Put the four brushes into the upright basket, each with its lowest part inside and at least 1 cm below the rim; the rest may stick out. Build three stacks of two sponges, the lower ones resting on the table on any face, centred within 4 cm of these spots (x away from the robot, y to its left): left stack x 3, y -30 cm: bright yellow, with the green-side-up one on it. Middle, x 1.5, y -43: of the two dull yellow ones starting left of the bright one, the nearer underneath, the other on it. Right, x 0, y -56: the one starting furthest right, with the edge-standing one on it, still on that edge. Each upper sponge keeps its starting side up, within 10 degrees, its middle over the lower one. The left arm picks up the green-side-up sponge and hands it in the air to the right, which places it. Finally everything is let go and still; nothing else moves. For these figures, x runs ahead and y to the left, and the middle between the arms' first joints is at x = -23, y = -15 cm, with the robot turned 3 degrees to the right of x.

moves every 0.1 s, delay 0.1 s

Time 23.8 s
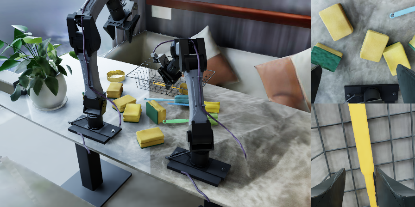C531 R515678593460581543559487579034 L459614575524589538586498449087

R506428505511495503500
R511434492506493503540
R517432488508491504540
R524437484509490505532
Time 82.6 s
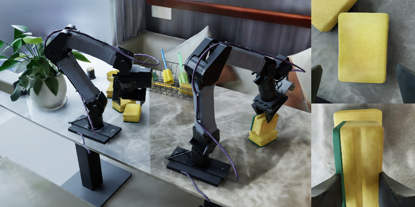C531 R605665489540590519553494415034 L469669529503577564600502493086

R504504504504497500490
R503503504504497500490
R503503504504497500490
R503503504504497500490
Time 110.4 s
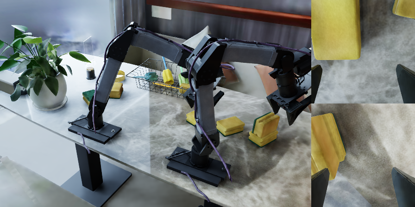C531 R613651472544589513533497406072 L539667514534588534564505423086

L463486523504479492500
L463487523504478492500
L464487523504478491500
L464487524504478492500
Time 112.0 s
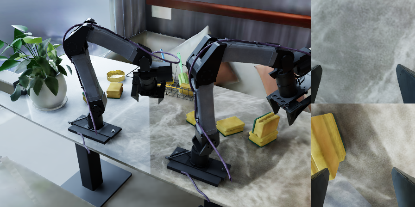C531 R613651472544589513533497406072 L485667532502576565599505491086

L459496520506479496500
L460496520507480496500
L459496519507480497500
L458497519507480498500
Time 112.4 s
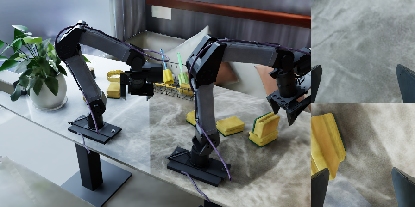C531 R613651472544589513533497406072 L472667537489573568599505511086

L458497518507480498500
L458497518506481498500
L457497517506482499500
L456497517506483501500
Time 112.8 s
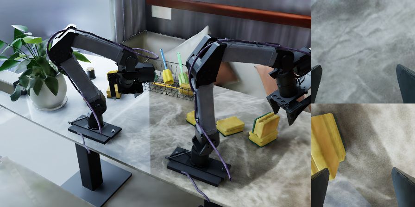C531 R613651472544589513533497406072 L459668542476570567595502533086

L456498516505485502500
L455499516504488503500
L455499515503491504500
L457499513502495505500
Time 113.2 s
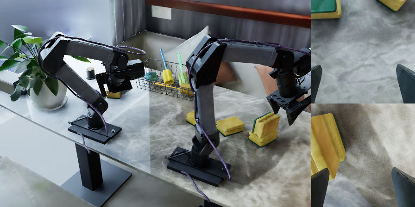C531 R613651472544589513533497406072 L446669547465567565586497551086

L460500510500498507500
L470500506498502508500
L475501503496504509500
L479503501495504507500
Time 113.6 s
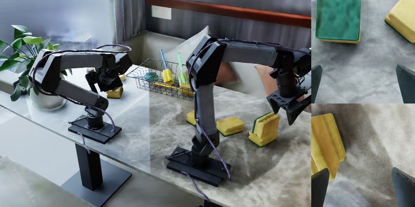C531 R613651472544589513533497406072 L436669551460564565583495556086

L481503500496504505500
L485503500496504504500
L488503500496504504500
L490504500496504503500
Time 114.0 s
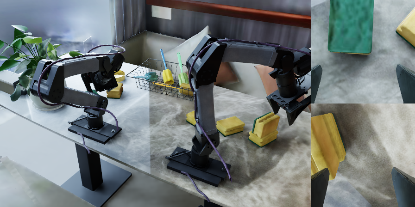C531 R613651472544589513533497406072 L431669552458564565583498556086

L492503499496504502500
L493503499497504502500
L493504500498503501500
L494504500498502501500
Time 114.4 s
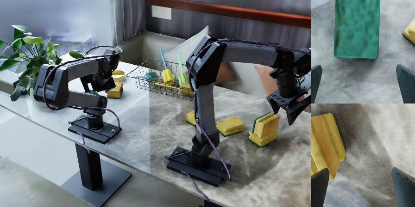C531 R613651472544589513533497406072 L428671553458564564584500555086

L496503499498502501500
L498501499498503500500
hold
hold
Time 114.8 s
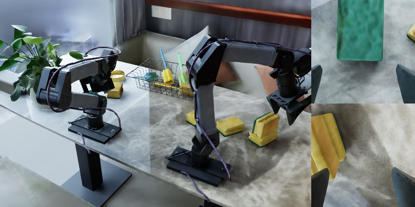C531 R613651472544589513533497406072 L427671552458565564584501554086

hold
hold
hold
hold
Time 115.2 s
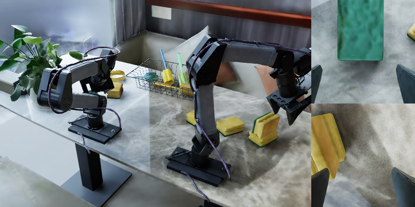C531 R613651472544589513533497406072 L427671552459565564585501553086

hold
hold
L497507505
L493514510
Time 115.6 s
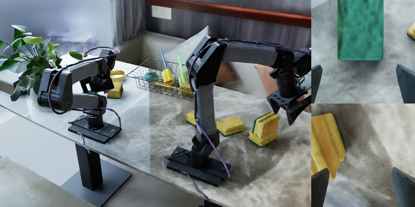C531 R613651472544589513533497406072 L427671554460564565585499553086

L491522509498502501500
L493525505495504502500
L497520501494505501500
L499517501495504501500
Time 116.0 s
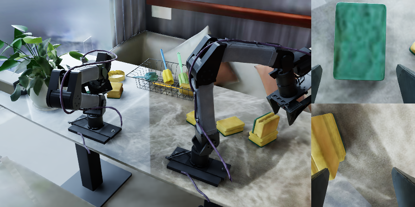C531 R613651472544589513533497406072 L424677557459564565584499554086

L499514503497503500500
L499513502497502500500
L499512501497502500500
L499511502497502500500
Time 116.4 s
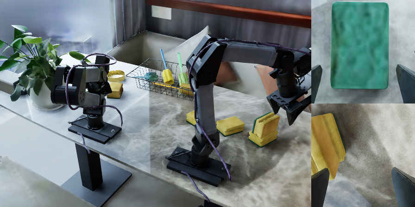C531 R613651472544589513533497406072 L423681559460564565585499553086

L499511501497502500500
L499511501497501500500
L499511501
L499509500
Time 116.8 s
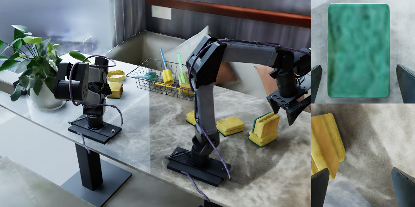C531 R613651472544589513533497406072 L423683560460564565585500552086

L500506498
L501503499
L501502499
L501502499
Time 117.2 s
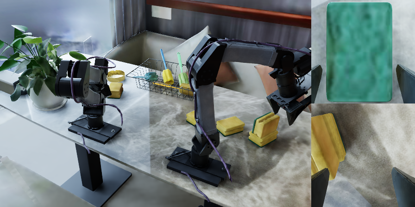C531 R613651472544589513533497406072 L422684560460565564585500552086

L501502499499501500460
L501502500499501500460
L500502500500501500475
L500501500500500500494
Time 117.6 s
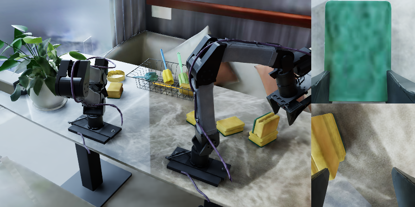C531 R613651472544589513533497406072 L422685560461565564586501552051

L500500499500500500494
L500500499500500500494
L500500500500500500504
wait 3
R492499506 L505490502
R483498512500500501500 L509481505
R474497517499502503500 L511465508
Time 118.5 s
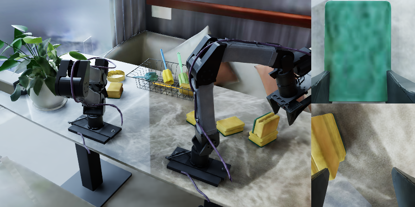C531 R613651473544589513533498406072 L423685558461568562586503550051

R467495520498503504500 L510452511504498500500
R474495513498504502500 L506455513507497500500
R478495510498506502500 L506453511508497499500
R478495509497507503500 L507453504506498500500
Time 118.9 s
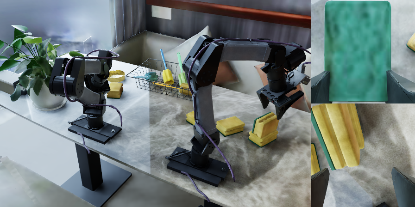C531 R604651480539591513534499406072 L426675558461570560587505549050

R477494512497506504500 L509446505508499499500
R476490516497508504500 L517448505509503499500
R474489519497509505500 L524453501508507499500
R471491522496510507515 L530463498507513498500
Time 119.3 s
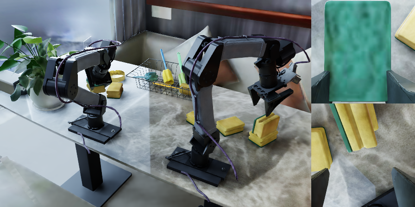C531 R594649485531595508531499405072 L432663556466570563591506542050

R472494523496511509515 L531468498508516498500
R472496525496511509508 L531475497507519498500
R472496525496512509500 L530479497506520498500
R472497526497511508500 L529482497505521498500
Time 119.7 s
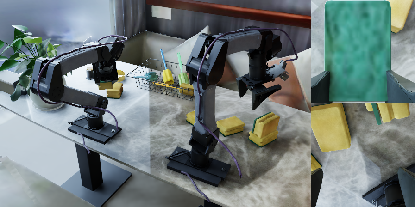C531 R583647493518598502525498403087 L442658554483568572598503521050

R472497527497511509500 L530484496504523498500
R471498528498511510500 L532486494503525498500
R469499529498511510500 L533487494503526498500
R468499530499511511500 L535488494502526498500
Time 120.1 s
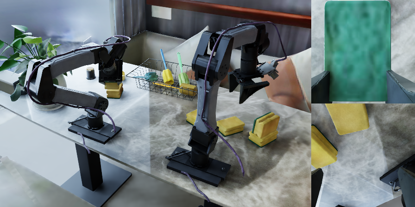C531 R574647502508600497517495402087 L450657552502567574600502496050

R467499531499511512500 L535490493502526499500
R467500532499510512500 L535491491502527499500
R466501532499510513500 L534492491501527499500
R466501531500510513500 L534493490501528499500
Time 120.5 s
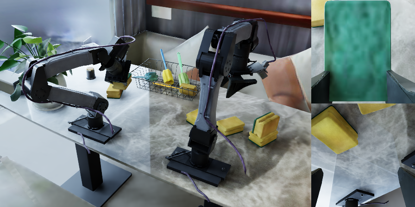C531 R564647512496600496509496401087 L460656550522566572595501469050

R465502530500510513500 L535494489501528499500
R464502529499509512500 L535496488500529500500
R463503528499508512500 L535499487500529501500
R464505525499506510500 L535499486500530501500
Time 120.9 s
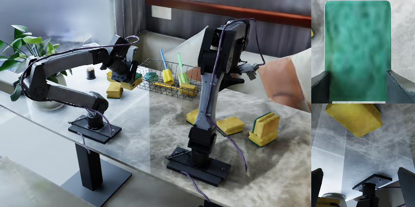C531 R554648522484599497502497400087 L470655549541565564584500445050

R466506522499505508500 L535499485500531501500
R470507518499504505500 L534500485500531501500
R474508515499503503500 L535499484500531500500
R479509509499503502500 L536498483500531500500
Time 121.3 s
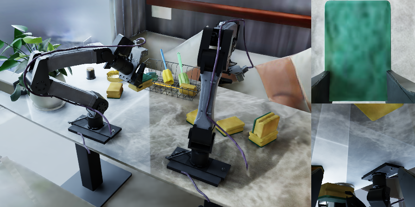C531 R545649528478597498500498400087 L479655547556566550565501424050

R481511505498502502500 L536496483500531499500
R483513500496502502500 L537494483501531498500
R484513496496501501500 L538489484501531497500
R488511495496500501500 L539486484501532496500
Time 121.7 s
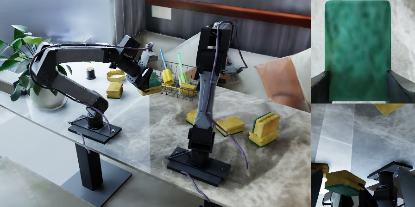C531 R541651531477597499498499400087 L488659543565570530542500409050

R491509494496500501500 L541482485502532494500
R494506495497500501500 L544481484502530494500
R494506494497500501500 L542482484502526494500
R494506494 L534482487502519494500
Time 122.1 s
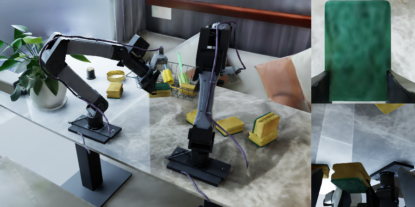C531 R540652531477597499497498400087 L499659540570570510515499401051

R494507494 L529483490502514494500
R496504496 L527483492502511494500
R497502498 L526483493502509495500
L523484494502507495500
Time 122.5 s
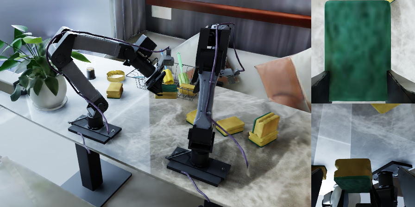C531 R539653530476597496497496400087 L505659537572570502504499400051

L522483495502506495500
L521484496501504495500
L519484497501504495500
L518485498501503495500
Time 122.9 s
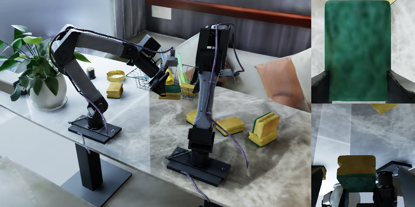C531 R538653530476597496497495400087 L509659536572569500500499400051

L519484498501502495500
L519484497501502495500
L516484498501501496500
L513485500501500496500
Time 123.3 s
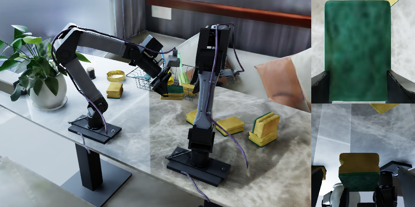C531 R538654530476597496497495400087 L511659535572569498498499400051

L511485501501500496500
L511486501501500496500
L511486501501500496500
L511486501501500496500
L508488501501500497500
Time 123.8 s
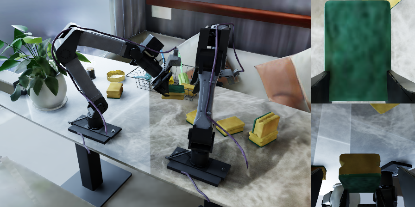C531 R538654530476597496497495400087 L513657535574568499498500400051

L505494501
L502498500
hold
hold
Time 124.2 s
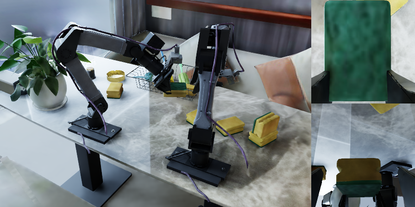C531 R538654530476597496497495400087 L514655535574567499498500400051

hold
R492502501
R484504502
R478505502500499500500
R478504501
R486501501
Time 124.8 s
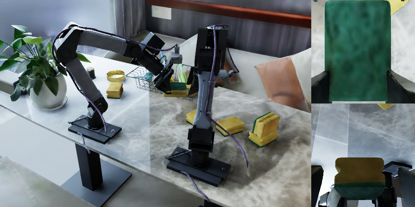C531 R532656530477597496500496400087 L514655535574567499498500400051

R489501500
R491501501
R491501500
R492501500
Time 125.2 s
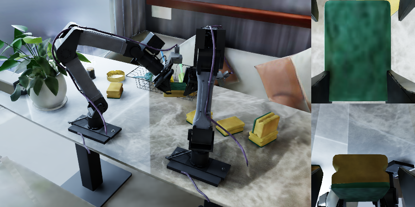C531 R528657531477597495500495400087 L514655535574567499498500400051

R493501500
R493501500
R492501500
R492501500
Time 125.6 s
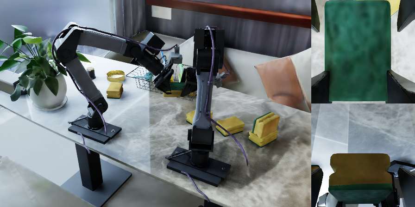C531 R526658531477597495500495400087 L514655535574567499498500400051

R495499500
R498498499
R500498500
hold
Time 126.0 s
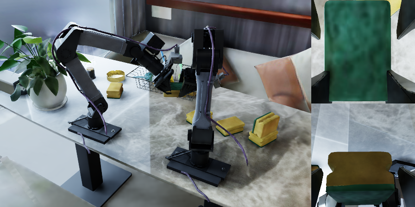C531 R524658531477597495499495400087 L514655535574567499498500400051

hold
R500499500501500499460
R500499500501500500460
R500499500500500500476
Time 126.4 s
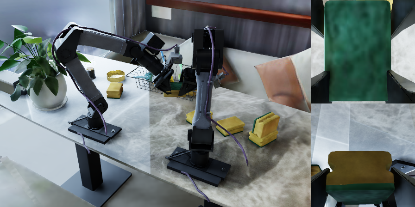C531 R524658531477597496499496400050 L514655535574567499498500400051

R501499500500500500494
R500499500500500500494
R500499500500500500494
R500499500500500500504
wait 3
L500499500500500500537
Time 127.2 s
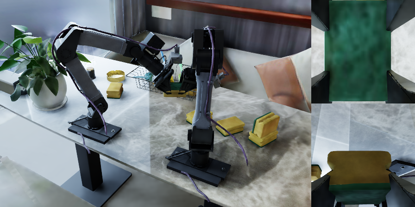C531 R524658531477597496499496400050 L514655535574567499498500400051

L500499500500500499537
L500499500500500499523
hold
hold
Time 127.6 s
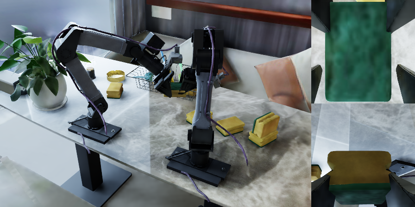C531 R524658531477597496499496400050 L514655535575566499498501400087

hold
R506500501 L503491500
R511500501 L507481500
R516500501 L508469504499499501500
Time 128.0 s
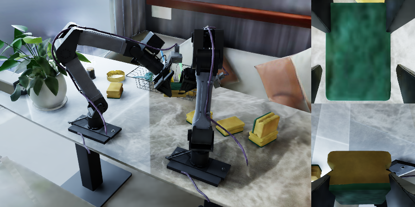C531 R524658531477597496499496400050 L515652535575566499498501400087

R519500501 L506465507
R522501500501496500500 L492479515499494502500
R522502500501492499500 L479491521499491503500
R523503500501489499500 L467501526499486505500
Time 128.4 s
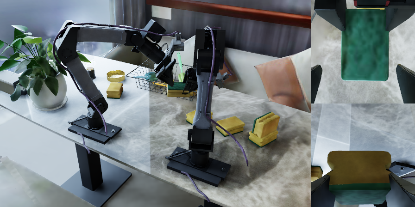C531 R530658530477597497500497400050 L513643539574567502503500400087

R523506500500487499500 L465501527499483505500
R523510499498486499500 L463504527499480505500
R523513498497485499500 L461509528498477507500
R523513497498484499500 L459513527497475508500
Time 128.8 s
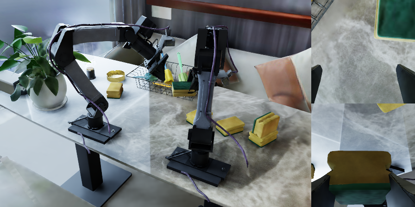C531 R535657530476597495512498401050 L502641547571568516521501402087

R524512497499484499500 L458517526496474510500
R524512497498484499500 L457519526495473510500
R524512497498484499500 L457520526495472510500
R524514497498484498500 L456519526494472509500
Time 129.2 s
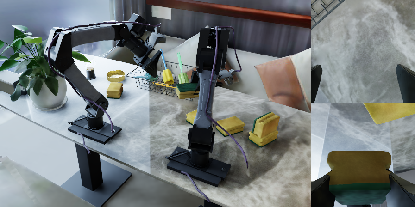C531 R540658529477597493526499403050 L490642555561573531545501411087

R524514496498484498500 L455519525494472509500
R523515496498484498500 L455518524493473508500
R523516496497484498500 L456517523493473508500
R521518496497485499500 L457517523492473507500
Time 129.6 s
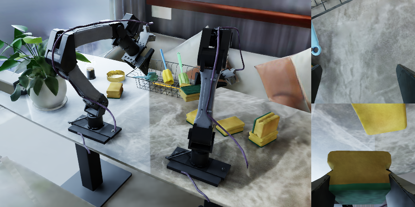C531 R545660528479597490539500408050 L477644563546578543568500427087

R520520497497486499500 L458516523492474507500
R517522497497488499500 L458515523492474506500
R516524498498489498500 L458512524493474506500
R514524498498492499500 L459511524493473505500
